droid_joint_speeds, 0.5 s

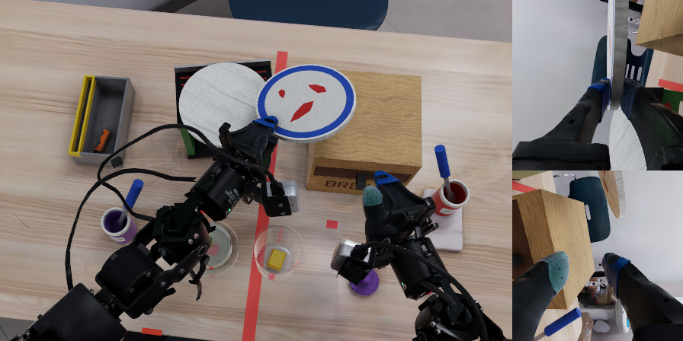R joints -7 57 -40 102 -35 -23 -8, 304 -137 214, 89 42 -19, 26 -12 96, 28. L joints -8 -19 38 91 54 1 8, 368 5 224, 87 -48 -11, -23 -19 -95, 7. Camera 54 -10 899, 34 4 -94, 12 -99 0

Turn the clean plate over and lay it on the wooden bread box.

[0.19, -0.52, -0.15, 0.12, -0.59, 0.48, -0.41, 0.70, 0.15, -0.02, -0.28, 0.46, -0.37, -0.38, 0.39, 1.00]
